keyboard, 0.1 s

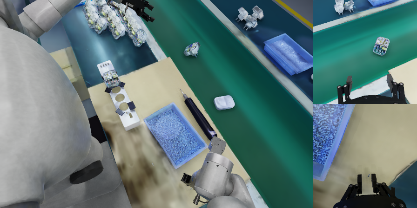R 122 665 41, 0 100 1, 88 0 -47, 19. L -25 508 721, 82 57 8, 8 3 -100, 71. Camera 701, 0 88 47, 100 0 0

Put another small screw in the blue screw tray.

R> a1 f4 s3 e1
